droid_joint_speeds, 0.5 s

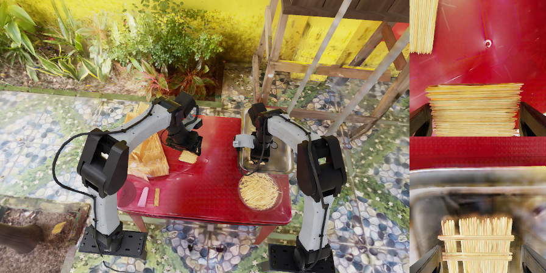R joints 21 121 87 -57 -1 -67, 363 -168 28, -2 0 -100, 100 -4 -2, 63. L joints -26 112 88 -61 19 -8, 320 89 101, -7 -32 -94, -32 -89 33, 71. Camera -94 17 919, 50 2 -86, 8 -100 2

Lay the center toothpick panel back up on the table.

[-0.04, -0.29, 0.01, -0.11, -0.52, -0.03, 0.03, 0.23, -0.23, -0.48, 0.64, 0.91, -0.36, 0.33]
